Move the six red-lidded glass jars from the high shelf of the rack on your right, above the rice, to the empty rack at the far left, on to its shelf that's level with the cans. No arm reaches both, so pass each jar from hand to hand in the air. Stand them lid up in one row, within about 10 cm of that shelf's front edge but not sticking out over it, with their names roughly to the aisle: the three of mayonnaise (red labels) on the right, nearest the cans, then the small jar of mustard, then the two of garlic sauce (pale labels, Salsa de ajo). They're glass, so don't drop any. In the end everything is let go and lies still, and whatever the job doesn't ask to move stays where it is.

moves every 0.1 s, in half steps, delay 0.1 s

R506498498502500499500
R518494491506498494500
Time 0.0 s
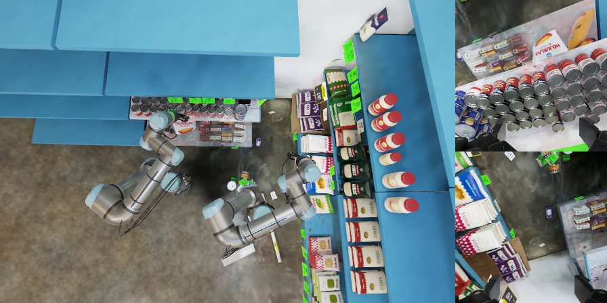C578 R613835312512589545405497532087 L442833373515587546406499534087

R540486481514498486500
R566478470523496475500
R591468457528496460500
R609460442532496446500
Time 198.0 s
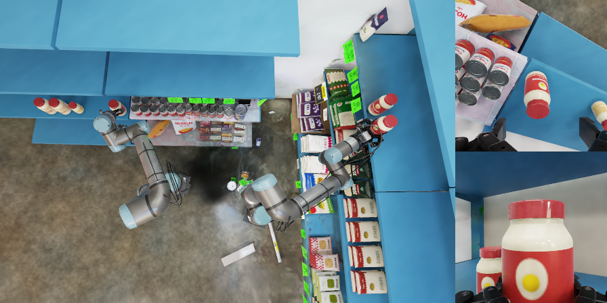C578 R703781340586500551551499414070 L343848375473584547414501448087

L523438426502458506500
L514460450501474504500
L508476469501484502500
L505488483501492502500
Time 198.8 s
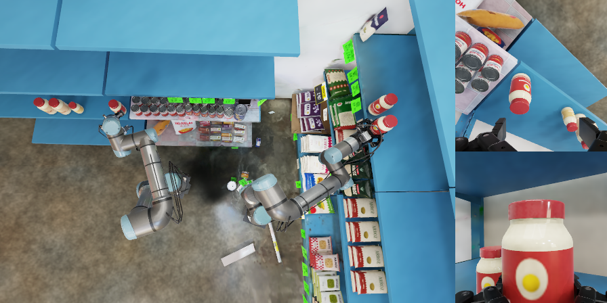C578 R703781340586500551551499414070 L346840366462583542425500434087

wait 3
L504502501
L518504504499500496500
L539506509498498494500
L566508513495496491500
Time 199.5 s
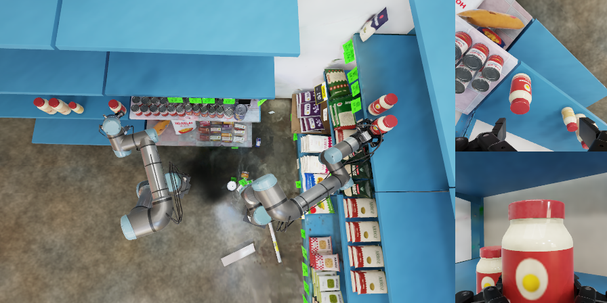C578 R703781340586500551551499414070 L347840366463583542425500434087

L591508517492494490500
L614508515492492488500
L634506512490490491500
L646504503488490491500
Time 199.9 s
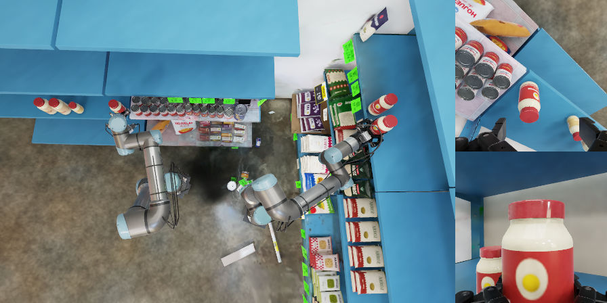C578 R703781340586500551551499414070 L357841368465586538427501432087

L653502494490490495500
L654498486491490499500
L649496477493490505500
L640490471496490508500
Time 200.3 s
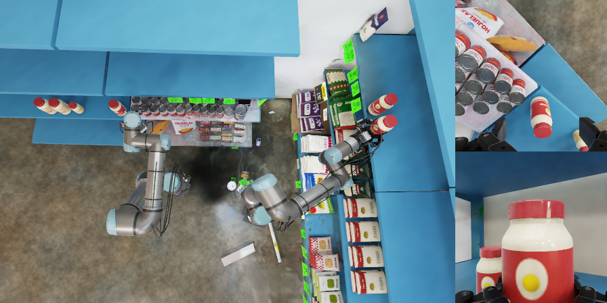C578 R703781340586500551551499414070 L377842367466588532430499428087

L628486465500490513500
L614480464505492515500
L600476464510494516500
L584474468514498516500
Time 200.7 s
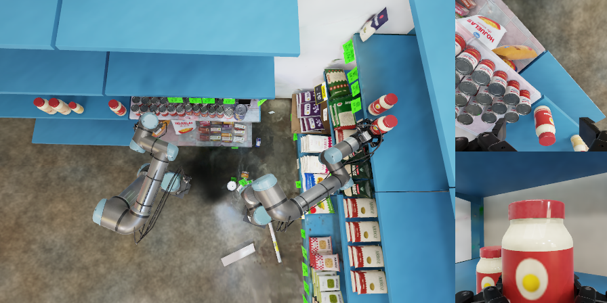C578 R703781340586500551551499414070 L393840363460586531433495426087

L572472475518500515500
L558470479520502514500
L548472485521504512500
L539474490520504510500
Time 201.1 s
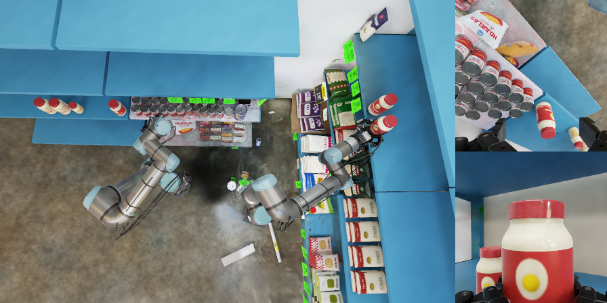C578 R703781340586500551551499414070 L401837360455581536434496425087

L530478496518504508500
L520482497513504506500
L513488500510502503500
L508492499
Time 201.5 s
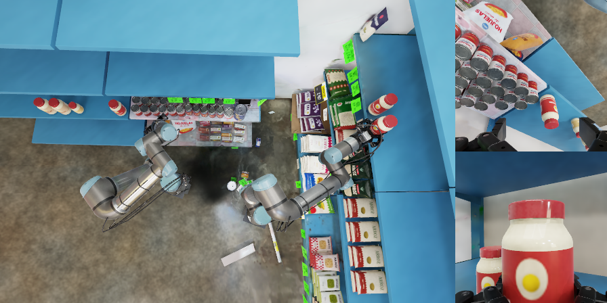C578 R703781340586500551551499414070 L404835359453577543432499426087

L504494501
L503496501
hold
hold
